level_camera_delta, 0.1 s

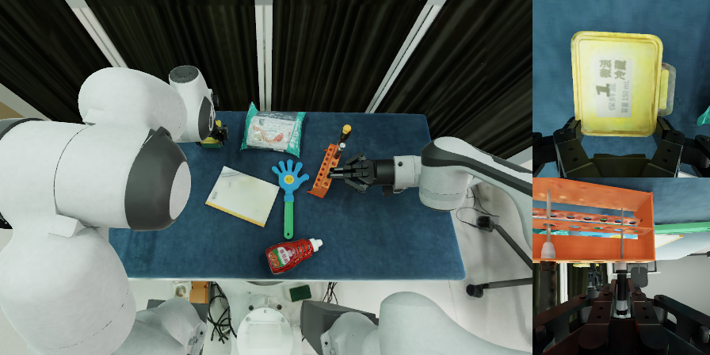R 217 751 318, -94 32 10, -12 -4 -99, 10. L -190 830 468, 1 100 0, 100 -1 0, 67. Camera 872, 0 93 38, 100 0 0

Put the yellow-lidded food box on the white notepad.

R498507509504500502490 L499504498500500501460
